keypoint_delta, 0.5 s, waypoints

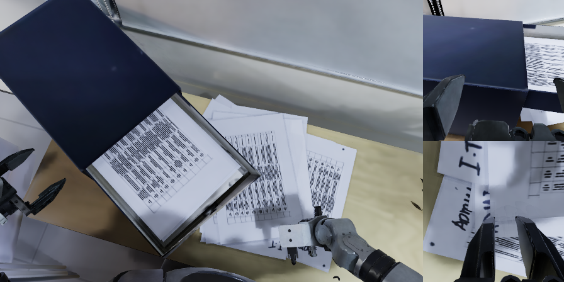R 218 899 71, -15 98 12, -11 -13 99, 18. L -302 642 160, 64 26 72, 75 -1 -66, 81. Camera 957, 0 95 31, 100 0 0

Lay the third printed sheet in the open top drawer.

R497536512505497475505507467 L500500500500500500500500500
